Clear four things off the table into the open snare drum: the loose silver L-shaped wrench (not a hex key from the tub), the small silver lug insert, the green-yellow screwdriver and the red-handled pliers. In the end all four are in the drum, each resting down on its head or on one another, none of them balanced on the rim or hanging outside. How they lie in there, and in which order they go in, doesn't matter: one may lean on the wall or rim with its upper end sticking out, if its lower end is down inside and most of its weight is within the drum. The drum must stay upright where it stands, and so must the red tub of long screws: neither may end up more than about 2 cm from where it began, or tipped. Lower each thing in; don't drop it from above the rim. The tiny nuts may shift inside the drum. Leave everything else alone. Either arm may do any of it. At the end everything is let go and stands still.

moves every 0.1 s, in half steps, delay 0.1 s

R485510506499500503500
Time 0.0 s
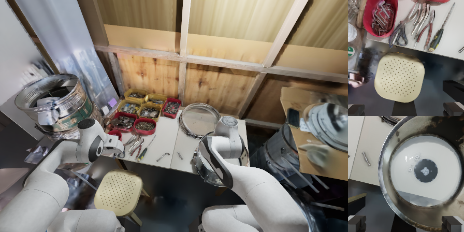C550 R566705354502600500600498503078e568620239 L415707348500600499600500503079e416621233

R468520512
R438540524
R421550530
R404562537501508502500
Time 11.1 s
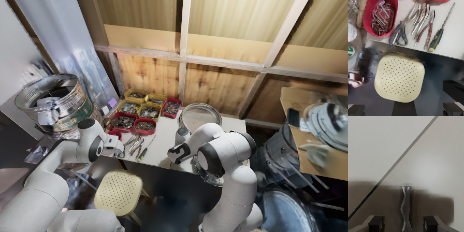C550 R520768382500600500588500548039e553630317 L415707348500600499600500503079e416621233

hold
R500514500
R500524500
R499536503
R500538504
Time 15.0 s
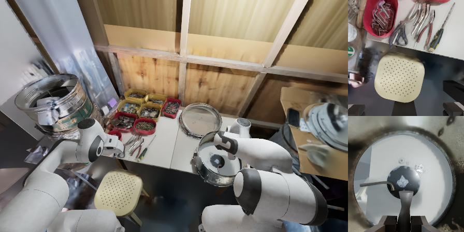C550 R598733372500600499509501600013e573615279 L415707348500600499600500503079e416621233

R533618498501490502490
R517614502
R505594504
R500586504
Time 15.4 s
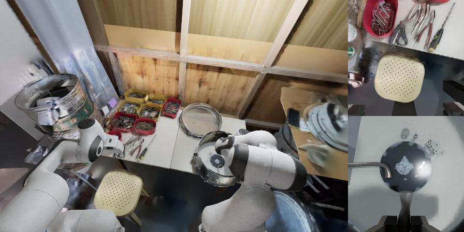C550 R606757371500600499503501600013e575620300 L415707348500600499600500503079e416621233

R500568504
R501558502
R499540503
R499530503
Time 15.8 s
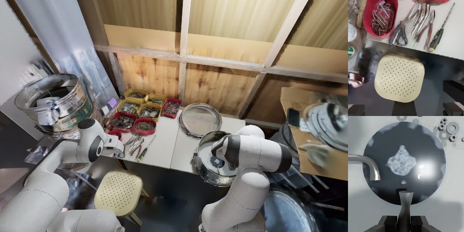C550 R606771371500600499503501600013e577627314 L415707348500600499600500503079e416621233

R499514503502500499517
R501504502502500499517
R500498500501500502516
hold
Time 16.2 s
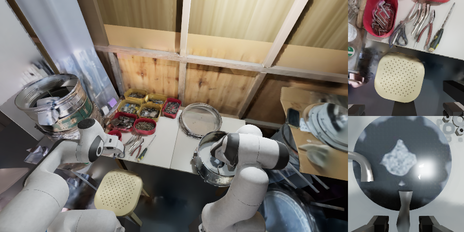C550 R606774371500600500503500600031e578629317 L415707348500600499600500503079e416621233

hold
hold
hold
hold
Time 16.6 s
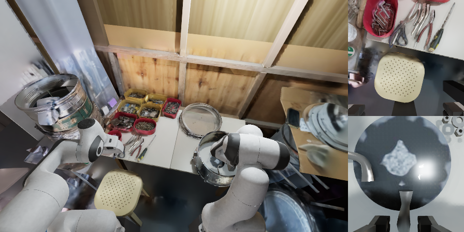C550 R606774371500600500503500600028e578629317 L415707348500600499600500503079e416621233

hold
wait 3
R500476500
R500452500
R499410498
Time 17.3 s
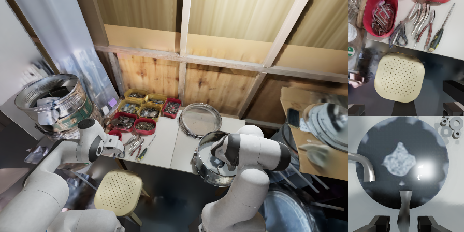C550 R606771371499600500503500600028e577627313 L415707348500600499600500503079e416621233

R496390497
R487372498
R481368499
R446384506497508499500
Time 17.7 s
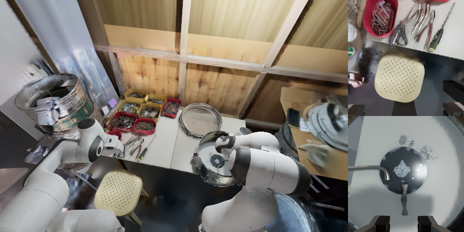C550 R603743372499600501502499600028e574617290 L415707348500600499600500503079e416621233

R417402510497514499500
R385442517499524498508
R376464518499538498508
R370486519499546498505
